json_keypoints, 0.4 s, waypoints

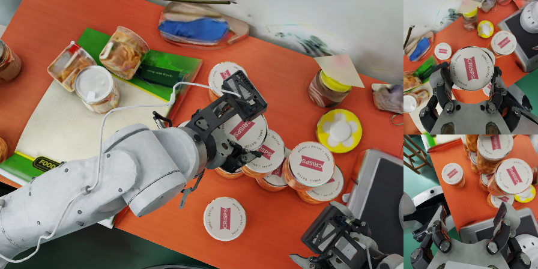R 306 -173 179, 37 61 -71, 86 -51 0, 109. L 442 -15 238, 51 -49 -71, -69 -73 1, 88. Camera 230 9 936, 27 5 -96, 20 -98 0
{"right": {"points": [262.3, -245.7, 263.5, 251.1, -140.0, 178.4, 361.4, -206.1, 179.0]}, "left": {"points": [380.3, 43.8, 322.4, 404.7, -54.2, 238.0, 478.8, 24.2, 237.3]}}

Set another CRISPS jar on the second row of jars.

{"right": {"points": [262.4, -243.9, 263.5, 250.9, -138.1, 178.4, 361.8, -204.6, 178.9]}, "left": {"points": [379.5, 43.9, 317.3, 396.8, -60.8, 231.8, 485.4, 33.0, 232.3]}}
